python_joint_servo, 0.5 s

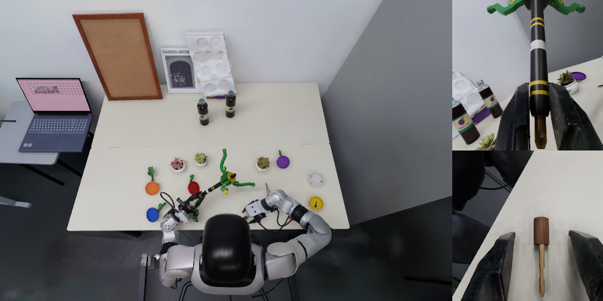R joints -45 -62 64 -4 21 -7 61, 177 -76 16, -33 62 -71, 89 47 -1, 46. L joints 6 19 5 4 -19 -53 -54, 232 114 139, 57 -74 35, -58 -67 -47, 15. Camera -9 14 1030, 44 1 -90, 3 -100 1
right.servo_j([-0.784, -1.082, 1.112, -0.078, 0.367, -0.125, 1.071])
right.gripper.move(0.046)
left.servo_j([0.101, 0.326, 0.084, 0.074, -0.329, -0.919, -0.943])
left.gripper.move(0.015)

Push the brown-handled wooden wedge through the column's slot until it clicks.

right.servo_j([-0.777, -1.065, 1.121, -0.078, 0.351, -0.116, 1.054])
right.gripper.move(0.002)
left.gripper.move(0.000)
